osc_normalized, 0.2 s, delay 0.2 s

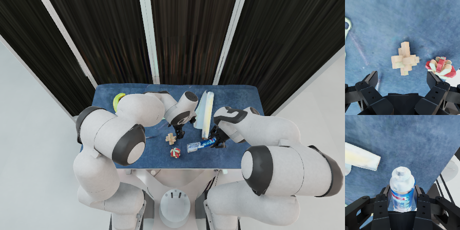R 314 -210 112, -9 47 -88, -98 -21 -1, 37. L 379 13 107, -13 27 -95, -88 -48 -1, 85. Camera -83 8 1139, 49 1 -87, 1 -100 0

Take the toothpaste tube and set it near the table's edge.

[-0.069, -0.130, -0.077, 0.049, 0.021, 0.068, 1.00, -0.003, -0.002, -0.001, 0.000, 0.000, 0.000, -1.00]
